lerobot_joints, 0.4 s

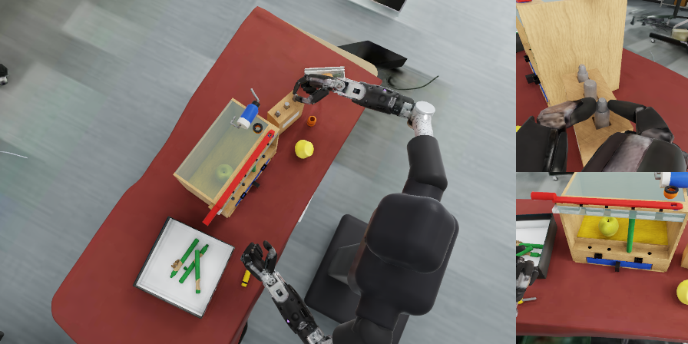R joints -21 -62 15 -76 -36 7 12, 446 -376 164, 63 69 -35, 74 -67 0, 11, tips 19 20 140, 20 58 144, 4 36 87, -12 31 84, -31 30 83. L joints -12 20 -25 -91 37 -37 -4, 349 134 206, 20 -61 77, 86 48 16, 30, tips 14 18 140, 13 72 146, 15 37 84, 30 31 80, 47 27 75. Camera 324 192 1409, 10 -21 -97, -91 -42 0
{"right_j1.pos": -21.4, "right_j2.pos": -61.5, "right_j3.pos": 14.8, "right_j4.pos": -76.2, "right_j5.pos": -35.8, "right_j6.pos": 7.0, "right_j7.pos": 12.2, "right_grip.pos": 11, "right_thumb_x.pos": 19.0, "right_thumb_y.pos": 19.6, "right_thumb_z.pos": 140.4, "right_index_x.pos": 19.7, "right_index_y.pos": 58.2, "right_index_z.pos": 143.5, "right_middle_x.pos": 4.2, "right_middle_y.pos": 36.0, "right_middle_z.pos": 87.4, "right_ring_x.pos": -12.2, "right_ring_y.pos": 30.9, "right_ring_z.pos": 84.3, "right_little_x.pos": -30.7, "right_little_y.pos": 30.2, "right_little_z.pos": 82.5, "left_j1.pos": -12.4, "left_j2.pos": 19.7, "left_j3.pos": -24.7, "left_j4.pos": -91.4, "left_j5.pos": 37.1, "left_j6.pos": -36.9, "left_j7.pos": -3.7, "left_grip.pos": 29, "left_thumb_x.pos": 13.7, "left_thumb_y.pos": 17.8, "left_thumb_z.pos": 140.3, "left_index_x.pos": 12.8, "left_index_y.pos": 71.5, "left_index_z.pos": 146.2, "left_middle_x.pos": 14.5, "left_middle_y.pos": 37.0, "left_middle_z.pos": 84.0, "left_ring_x.pos": 29.7, "left_ring_y.pos": 30.7, "left_ring_z.pos": 79.9, "left_little_x.pos": 46.6, "left_little_y.pos": 26.9, "left_little_z.pos": 74.9}

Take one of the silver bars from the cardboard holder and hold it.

{"right_j1.pos": -22.2, "right_j2.pos": -68.2, "right_j3.pos": 10.6, "right_j4.pos": -82.8, "right_j5.pos": -41.3, "right_j6.pos": 14.9, "right_j7.pos": 13.2, "right_grip.pos": 0, "right_thumb_x.pos": 19.0, "right_thumb_y.pos": 19.6, "right_thumb_z.pos": 140.4, "right_index_x.pos": 19.7, "right_index_y.pos": 58.2, "right_index_z.pos": 143.5, "right_middle_x.pos": 4.2, "right_middle_y.pos": 36.0, "right_middle_z.pos": 87.4, "right_ring_x.pos": -12.2, "right_ring_y.pos": 30.9, "right_ring_z.pos": 84.3, "right_little_x.pos": -30.7, "right_little_y.pos": 30.2, "right_little_z.pos": 82.5, "left_j1.pos": -12.3, "left_j2.pos": 19.4, "left_j3.pos": -24.6, "left_j4.pos": -91.2, "left_j5.pos": 37.0, "left_j6.pos": -36.8, "left_j7.pos": -3.7, "left_grip.pos": 37, "left_thumb_x.pos": 13.7, "left_thumb_y.pos": 17.9, "left_thumb_z.pos": 140.3, "left_index_x.pos": 12.8, "left_index_y.pos": 71.4, "left_index_z.pos": 146.2, "left_middle_x.pos": 14.5, "left_middle_y.pos": 37.0, "left_middle_z.pos": 84.0, "left_ring_x.pos": 29.7, "left_ring_y.pos": 30.7, "left_ring_z.pos": 79.9, "left_little_x.pos": 46.6, "left_little_y.pos": 26.9, "left_little_z.pos": 74.9}
